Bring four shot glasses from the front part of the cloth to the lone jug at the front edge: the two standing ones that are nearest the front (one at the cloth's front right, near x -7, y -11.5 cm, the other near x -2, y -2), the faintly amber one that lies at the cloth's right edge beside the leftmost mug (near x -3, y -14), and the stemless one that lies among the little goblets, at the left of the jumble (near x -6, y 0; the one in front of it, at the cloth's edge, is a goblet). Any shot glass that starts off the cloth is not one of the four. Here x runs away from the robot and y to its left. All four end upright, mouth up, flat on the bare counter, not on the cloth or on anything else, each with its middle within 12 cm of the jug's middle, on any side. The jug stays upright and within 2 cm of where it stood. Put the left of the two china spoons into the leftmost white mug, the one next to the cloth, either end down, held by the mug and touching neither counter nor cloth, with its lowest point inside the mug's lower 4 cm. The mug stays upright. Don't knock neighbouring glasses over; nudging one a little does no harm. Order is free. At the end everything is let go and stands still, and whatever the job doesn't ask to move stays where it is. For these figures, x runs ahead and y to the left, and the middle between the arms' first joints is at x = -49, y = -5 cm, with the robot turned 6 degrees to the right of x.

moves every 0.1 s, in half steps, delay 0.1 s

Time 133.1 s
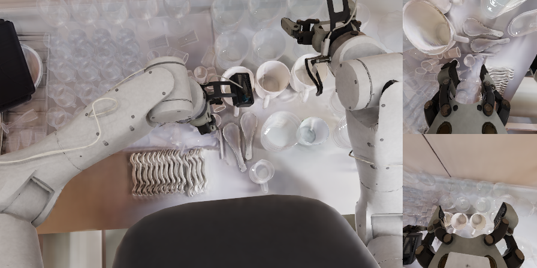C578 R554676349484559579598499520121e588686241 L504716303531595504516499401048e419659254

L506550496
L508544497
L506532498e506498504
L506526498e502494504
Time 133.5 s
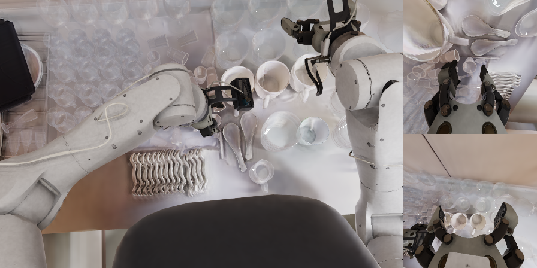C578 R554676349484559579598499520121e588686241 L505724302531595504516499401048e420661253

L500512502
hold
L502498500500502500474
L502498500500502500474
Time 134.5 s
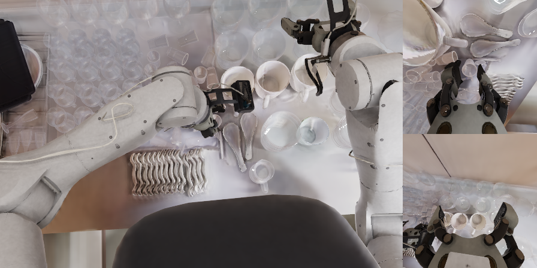C578 R554676349484559579598499520121e588686241 L505726302531595503515498401034e421660254

L492444501
L486432501
L492454503
L498482506e492484505
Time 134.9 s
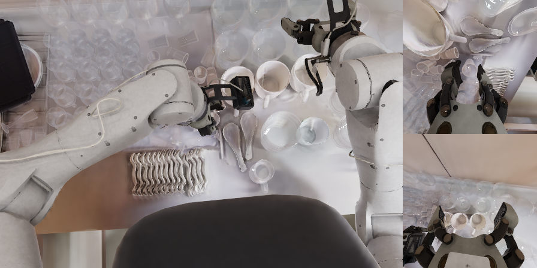C578 R554676349484559579598499520121e588686241 L504716302531595503515498401034e418657255

Le494490504
L496498502
hold
hold
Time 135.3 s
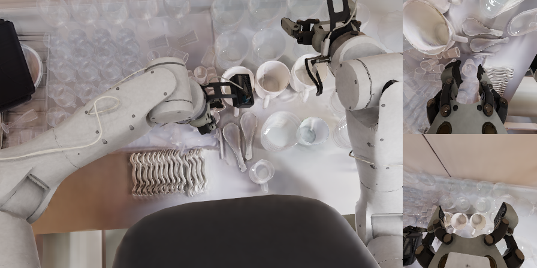C578 R554676349484559579598499520121e588686241 L503715302531595503515498401034e418656255

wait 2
L517494459
L532490418
L544500389
L542512385
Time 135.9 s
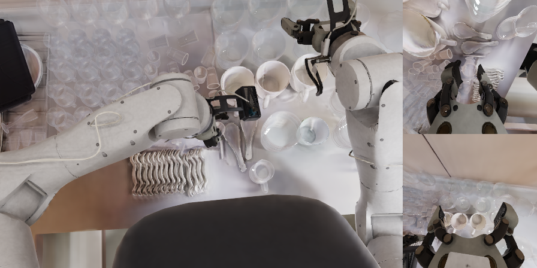C578 R554676349484559579598499520121e588686241 L508714292531595504517499401034e417657254

L544520383e504512494
L546520381e512508501
L544522387
L544526389
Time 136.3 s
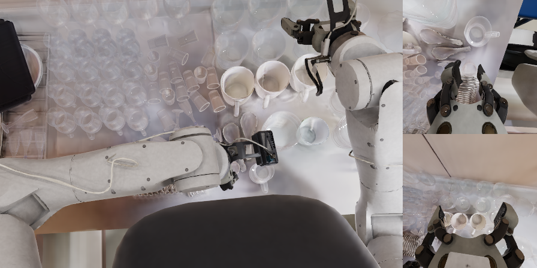C578 R554676349484559579598499520121e588686241 L516717270531595504517499402034e418661253

L535528406
L527526426
L517526459e515496509
L510528475e509488513
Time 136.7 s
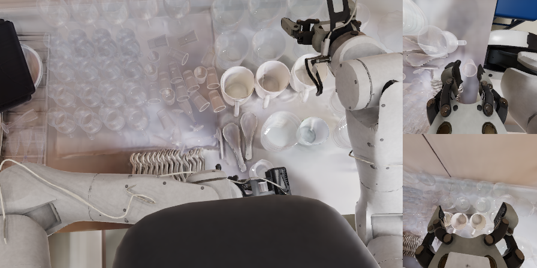C578 R554676349484559579598499520121e588686241 L523722254531595503516498401034e423665252

L500522496
L500518498
L502510500
L502506498
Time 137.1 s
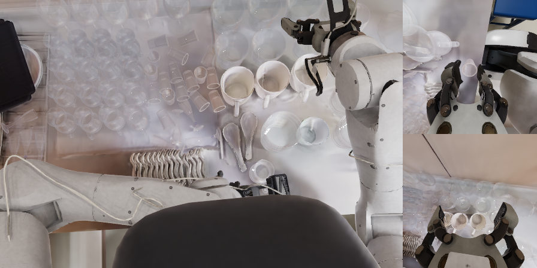C578 R554676349484559579598499520121e588686241 L523726252531595503516498401034e424664253

L502502500500502498514
L500500500500502500511
L498502500500500500508
hold
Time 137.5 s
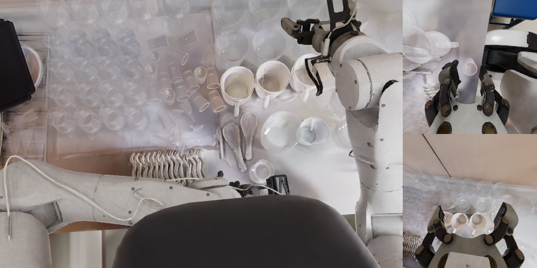C578 R554676349484559579598499520121e588686241 L523727252531595503515498401044e424664253

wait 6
L492462501
L486426501
L484428525510510507500
L481452541517520515500e511430545
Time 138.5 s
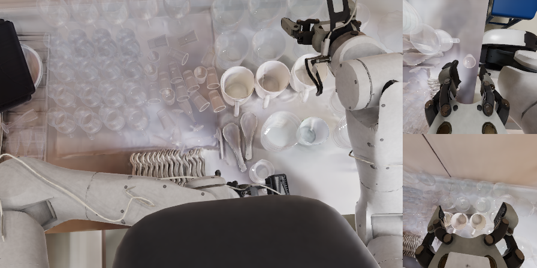C578 R554676349484559579598499520121e588686241 L521719252530595503514499401044e423660255

L475468566525532522500e518410551
L468474588532540526500
L462484608534540526500
L460490615534542526500
